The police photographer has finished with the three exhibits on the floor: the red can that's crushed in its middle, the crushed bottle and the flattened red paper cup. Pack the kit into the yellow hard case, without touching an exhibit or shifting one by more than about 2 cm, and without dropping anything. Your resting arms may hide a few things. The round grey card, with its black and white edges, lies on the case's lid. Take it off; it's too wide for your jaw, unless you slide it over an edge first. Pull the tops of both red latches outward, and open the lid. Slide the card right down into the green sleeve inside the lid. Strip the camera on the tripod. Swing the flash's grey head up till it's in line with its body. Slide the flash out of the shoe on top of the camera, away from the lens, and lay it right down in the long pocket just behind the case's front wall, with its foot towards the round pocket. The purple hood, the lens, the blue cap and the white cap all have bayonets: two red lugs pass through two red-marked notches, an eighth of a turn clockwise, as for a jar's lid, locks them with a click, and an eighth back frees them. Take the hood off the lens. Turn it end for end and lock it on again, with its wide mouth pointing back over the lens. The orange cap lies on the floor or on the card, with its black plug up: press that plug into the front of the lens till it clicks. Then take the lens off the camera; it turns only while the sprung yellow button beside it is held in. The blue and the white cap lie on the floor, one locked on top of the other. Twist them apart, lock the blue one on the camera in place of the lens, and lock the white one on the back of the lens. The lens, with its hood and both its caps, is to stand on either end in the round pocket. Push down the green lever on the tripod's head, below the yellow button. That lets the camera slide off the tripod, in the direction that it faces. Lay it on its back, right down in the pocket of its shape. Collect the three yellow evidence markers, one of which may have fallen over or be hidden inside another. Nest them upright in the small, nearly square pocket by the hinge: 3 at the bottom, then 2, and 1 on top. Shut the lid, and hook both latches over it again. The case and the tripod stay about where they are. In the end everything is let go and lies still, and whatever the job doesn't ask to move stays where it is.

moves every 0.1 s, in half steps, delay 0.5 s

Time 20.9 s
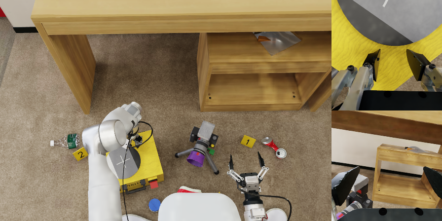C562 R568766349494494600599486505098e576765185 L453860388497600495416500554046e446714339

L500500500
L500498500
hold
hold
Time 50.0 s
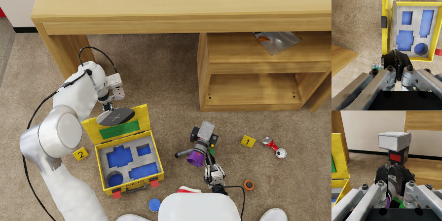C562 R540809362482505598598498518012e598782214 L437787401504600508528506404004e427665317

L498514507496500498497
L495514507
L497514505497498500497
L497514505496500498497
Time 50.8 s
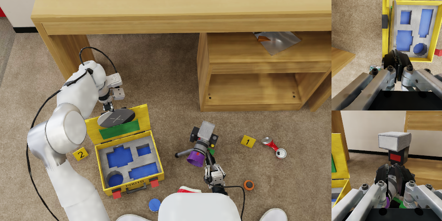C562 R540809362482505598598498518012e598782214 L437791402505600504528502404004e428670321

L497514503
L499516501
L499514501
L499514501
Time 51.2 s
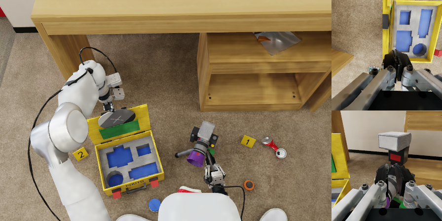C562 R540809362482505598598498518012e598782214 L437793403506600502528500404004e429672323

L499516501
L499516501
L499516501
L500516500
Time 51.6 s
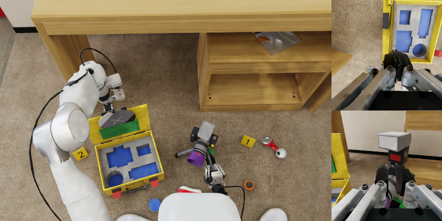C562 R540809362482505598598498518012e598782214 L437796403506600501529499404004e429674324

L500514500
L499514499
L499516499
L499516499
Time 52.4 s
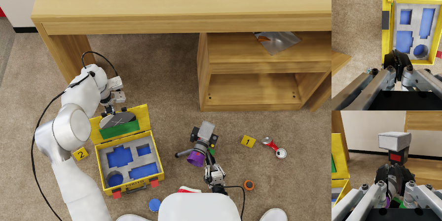C562 R540809362482505598598498518012e598782214 L437801403506600501529500404004e429676325

L498510494e487508498
L498508494
L498508494
L498508494
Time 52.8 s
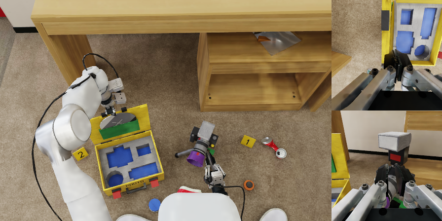C562 R540809362482505598598498518012e598782214 L437803403505600503528501404004e428677325

L498508494
L499508496
L499506496
L499506496
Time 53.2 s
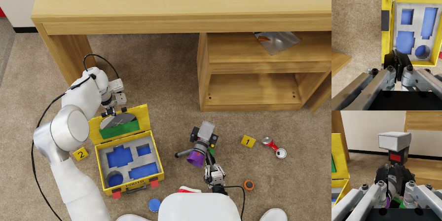C562 R540809362482505598598498518012e598782214 L437803403505600503529501404004e427677325

L497502497
hold
R488502553 L499502499500500500514
R478504608 L499502499500500500507
R480488598503502500500 L499500499500500500505
R486478560 L500494506
R490466519 L498474504
R494452502 L498454504
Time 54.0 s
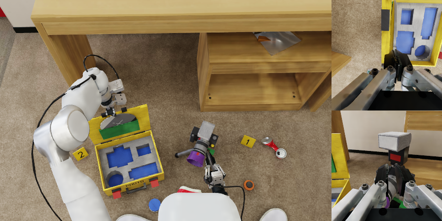C562 R539810365482506598598498518012e597784217 L437804403505600502529501404005e427678325

R499440501 L498432504
R504440507 L497426503
R512444519 L497450505
R515444529 L498482504
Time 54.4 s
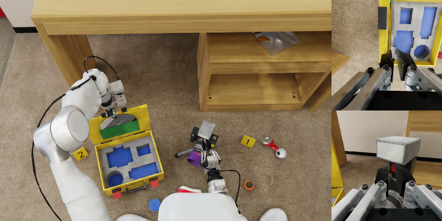C562 R536807379483505598599498517012e592790226 L437804402505600502529500404012e427677324

R519456537
R519464539
R519480537 L498498504
R518490532 L498498504
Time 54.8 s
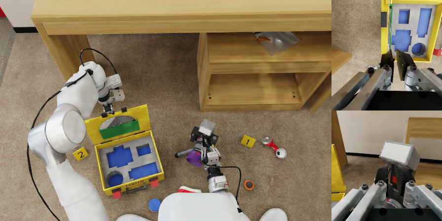C562 R536797380483506598598498517012e593791228 L437791402506600502529501404011e427672322

R513500521 L500498503
R508504509
R508506461499498499540
R511508418497492497540
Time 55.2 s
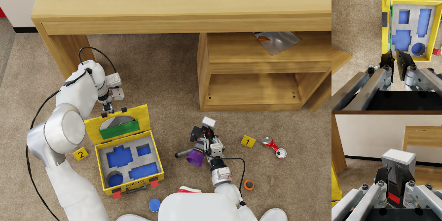C562 R539790386483505598598499517012e594792232 L437792402506600502529500404011e427671321

R526530421496466496536
R544548447496444496517
R571560480497440487507
R567564491497440487500
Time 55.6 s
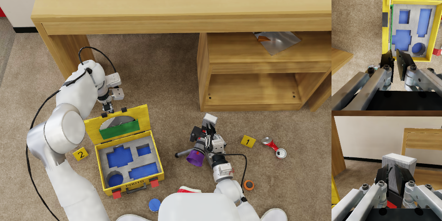C562 R540790386482504598598498518021e598789232 L436792402505600502529500404011e427671321

R555560523498440489500
R549564550496440490500
R541560568496440490500
R539560578498442491500
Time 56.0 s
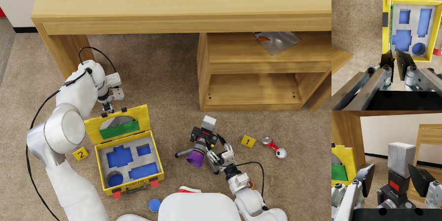C562 R544797373449506586586499551057e615778230 L436792402505600502529501404011e427671321

R527532561499470496500
R516512539
R502506506
R500504500
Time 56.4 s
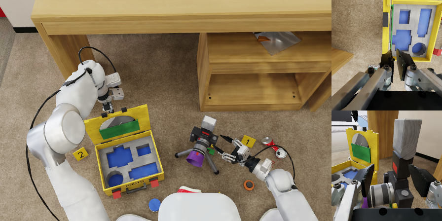C562 R550808377416512553553497585057e626773250 L436791402505600502529501404011e427671321

hold
hold
R475506511497500500500
R455510518494500502500
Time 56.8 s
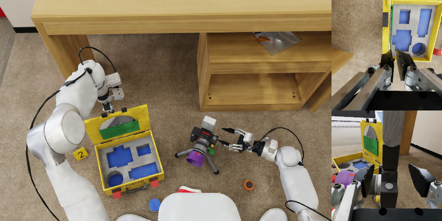C562 R554812384410513542542496591057e623775269 L436791402505600502529501404011e427671321

R454504517
R462504515
R471504515
R469504514
R478504511
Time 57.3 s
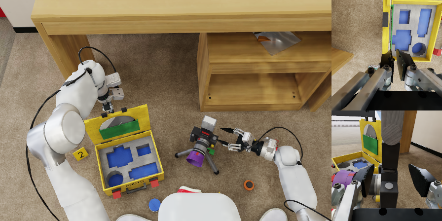C562 R550813386410514542542498591057e622776270 L436791402505600502529501404011e427671321

R482502510
R485502508
R485502508
R485504508
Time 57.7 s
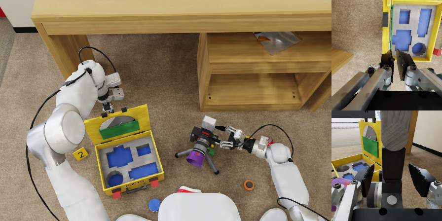C562 R543814388410513541542499591057e618778273 L436791402505600502529501404011e427671321

R485502508
R487502506
R493502504499500501460
R499502501499500501460
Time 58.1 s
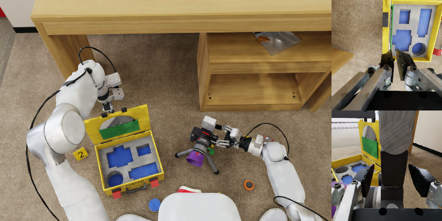C562 R540814390410513541542499591057e616779275 L436791402505600502529501404011e427671321

R501500501500500500462
R499500499500500500476
R499500499500500500476
R499500499500500500476
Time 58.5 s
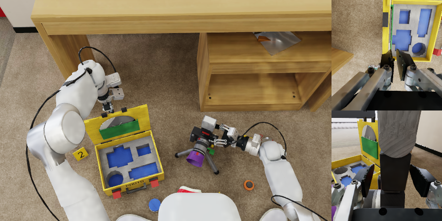C562 R537815391410513541542499591048e615780276 L436791402505600502529501404011e427671321

hold
hold
hold
hold
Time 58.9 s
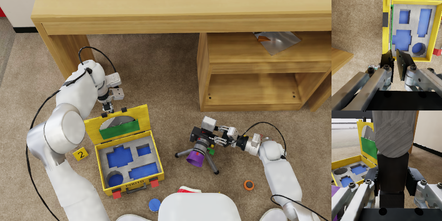C562 R538815391410513542542500591034e615780276 L436791402505600502529501404011e427671321

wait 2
R504500504
R506500510
R505498512
R507498517
R509498519
R509498519
R509498519
R509498519
R509498519
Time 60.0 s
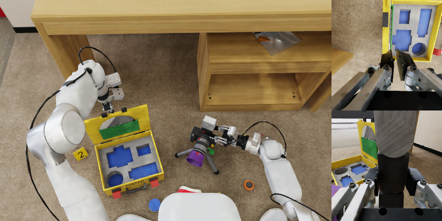C562 R538815392410513541541500591034e614780277 L436791402505600502529501404011e427671321

R509498519
R509498519
R507498517
R507498517
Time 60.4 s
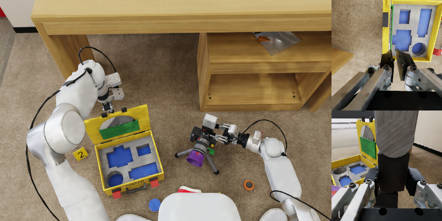C562 R539815395410513541541500591034e614779280 L436791402505600502529501404011e427671321

R509498519
R509498519
R506498513
R504498507
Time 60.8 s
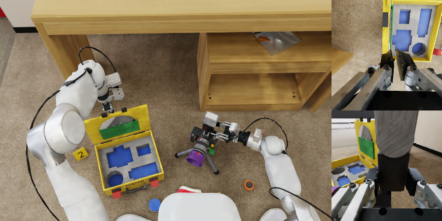C562 R540815397410513541541500591034e613779282 L436791402505600502529501404011e427671321

R502496506
R502496506
R502496506
R501496504
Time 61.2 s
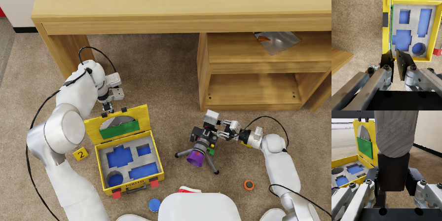C562 R541815399410513541541500591034e612779284 L436791402505600502529501404011e427671321

R500496503
hold
hold
R476468491493502504490 L543508467508484485540
R454438482485506508490 L586516434516468470540
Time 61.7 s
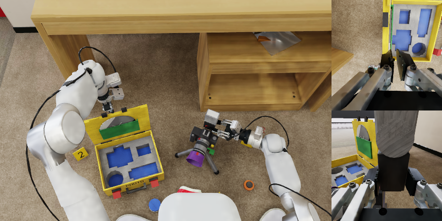C562 R542815399410513541542500591034e612779284 L436791402505600502529501404011e426671321

R413448459476506516490 L612524401515466463540
R387480442469508522490 L621528396515466463540
R367504428463510525490 L620524397515466463530
R367502428463510525490 L618524395515466463517
R370502431462510526490 L620522400518466463505e415564447
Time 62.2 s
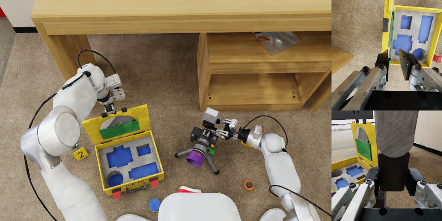C562 R537810399411513543544507589034e612780280 L443792399514598512541505409039e420669315

R371506433462510526490 L621522396518468463500e430578466
R371518433459510529490 L580516427507482475500
R374526433457512530490e399544431 L534510460498498491500
R376544436453514531490e395536433
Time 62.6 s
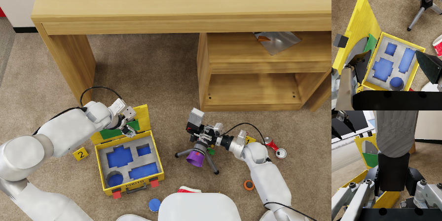C562 R512808387413511549549539578034e605787268 L467797380534587535568503426080e400673301

R379552439448514535490
R425536460468508521490
R469516480490502506490
Re508498503
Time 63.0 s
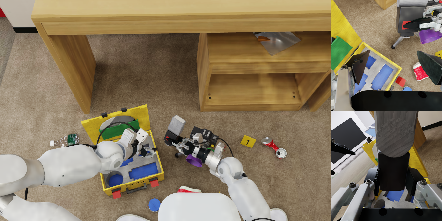C562 R491812377416510553546565560034e592794258 L480799369541580543575497434080e392681296

Re510498505
hold
hold
hold
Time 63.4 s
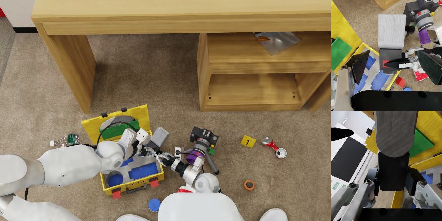C562 R475819370418510557538583541034e579798249 L480799369541580543575497434080e392681296

hold
hold
L508518509
L515534516
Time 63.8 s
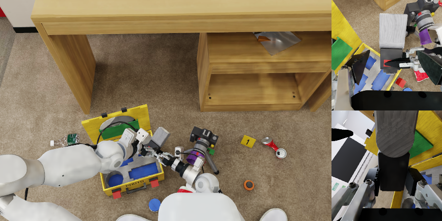C562 R476818370418510557539583541034e579798249 L480799369541580544575497434080e393681297

L516538515
L513528515
L509520510
L508516509
L507514507
L507512507
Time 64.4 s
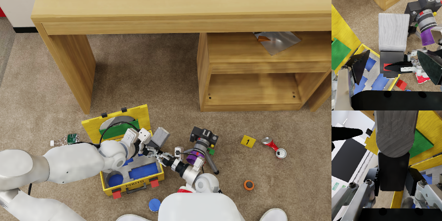C562 R475819370418510557539583541034e579798249 L482804372541580544575497434080e395682301

L507512507
L508514506
L505512506
L503508503
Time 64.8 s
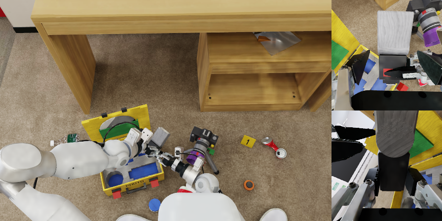C562 R475818370418510557539583541034e579798249 L484808373541580544575497434080e398684306

L501504501499500499460
L503500500499500499460
L501500499499500499463
L500500500500500500479
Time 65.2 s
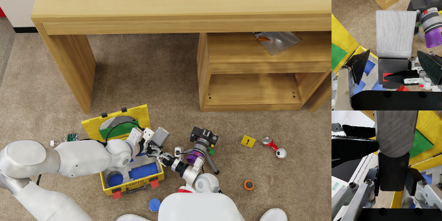C562 R475818370418510557539583541034e579798249 L485810375541580544575497434080e399686308

L500500500500500500479
L500500500500500500479
hold
hold
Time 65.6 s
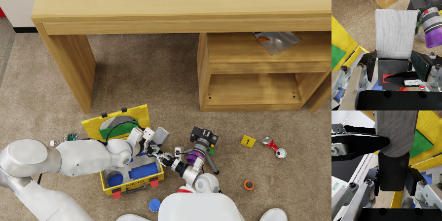C562 R475818370418510557539583541034e579798249 L485811375541580543575497434056e399686309

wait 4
R500498500500500500520
R500498500500500500520
R500500500500500500518
R500504500500500500506
R500504500
R500504500
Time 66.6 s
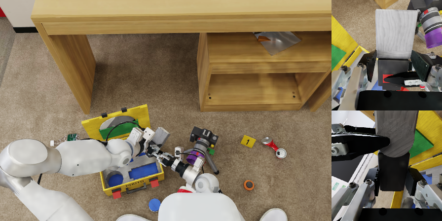C562 R475818370418510557538583541041e579798249 L485811375541580543575497434056e399686309

hold
R545498466497494500540
R589492432494490500540
R616498411480470499531
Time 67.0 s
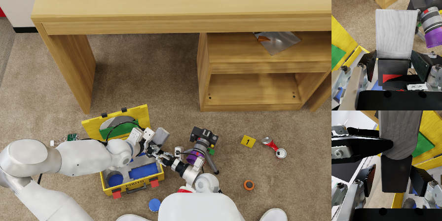C562 R475818370418509557538583541053e580798249 L485811375541580543575497434056e399686309

R605496402467450499511e655440531
R615482431469450495500e670418574 L481542485487518519490
R617478448471454491500 L462586469473536539490
R624470481474466488500 L448612466469542546490
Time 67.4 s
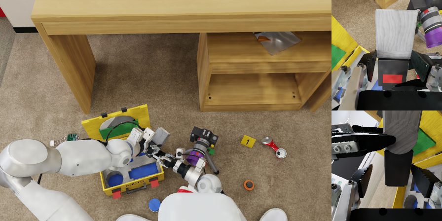C562 R483817364416510553536584541082e588795249 L485811375541580543575497434056e400686309

R637472507478476484500e648306631 L447618464472542544490
R638486541483494483500 L444626464476542540490e585548572
R635504562484508482500 L447630467479542537490e582568566
R608542559480528486500 L455626476485532529490
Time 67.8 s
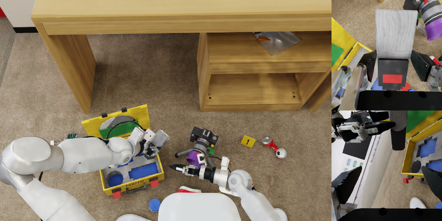C562 R503812346403516519521593529093e616779256 L482819371535589530566499425056e406686314

R590576554477542486500 L464620484492526521490
R562620525471550485500e510492475 L476614491494514511490
R547642514467558487500e502508475 L488610495497504505490
R522594491478534493500 L492564499e501562504
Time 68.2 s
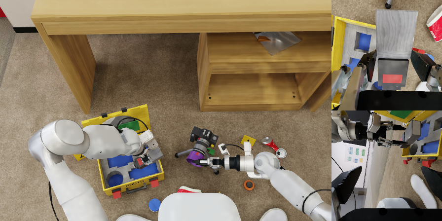C562 R530809355404527512529595514093e639752273 L472846363512599505537500407056e424694329

R500532482493508498500 L494522500e490526498
R496498498 L498500504
hold
L499502496
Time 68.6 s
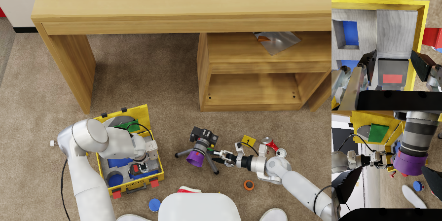C562 R543828363416539537537592487093e642747272 L469866362505600501529500404056e432706335

L499502496
L499502496
hold
hold
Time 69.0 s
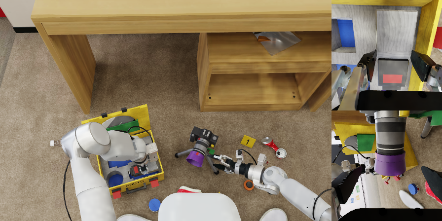C562 R543832361417541539537591483093e642748271 L468868362505600502529500404056e432712335

hold
L500506500
L501512499
L503510500
L504510502
L504510504
L503514503
L504508504
L504508504e493514498
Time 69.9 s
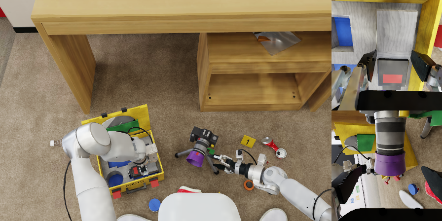C562 R543832361417541539537591483093e642748270 L468870361504600501529500404056e433713335

L504512504e492518497
L501512501
L500512500
L501514501
